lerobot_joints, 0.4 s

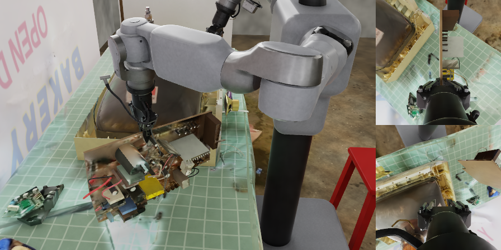R joints -125 -22 125 144 7 -5 -86, 306 -139 360, 40 13 -91, 26 93 25, 36. L joints 128 25 -102 -102 -15 -15 82, 437 261 281, 2 -16 -99, -63 76 -14, 7. Camera 254 1072 843, 7 -84 -53, -100 -8 0
{"right_j1.pos": -125.4, "right_j2.pos": -22.0, "right_j3.pos": 124.8, "right_j4.pos": 143.6, "right_j5.pos": 6.8, "right_j6.pos": -5.4, "right_j7.pos": -85.9, "right_grip.pos": 41, "left_j1.pos": 128.2, "left_j2.pos": 25.4, "left_j3.pos": -101.6, "left_j4.pos": -102.5, "left_j5.pos": -15.1, "left_j6.pos": -15.3, "left_j7.pos": 81.8, "left_grip.pos": 8}

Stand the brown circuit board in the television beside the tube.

{"right_j1.pos": -117.6, "right_j2.pos": -36.7, "right_j3.pos": 119.2, "right_j4.pos": 138.6, "right_j5.pos": 8.9, "right_j6.pos": -5.1, "right_j7.pos": -81.1, "right_grip.pos": 41, "left_j1.pos": 119.5, "left_j2.pos": 33.2, "left_j3.pos": -97.1, "left_j4.pos": -101.1, "left_j5.pos": -21.8, "left_j6.pos": -15.5, "left_j7.pos": 85.0, "left_grip.pos": 0}
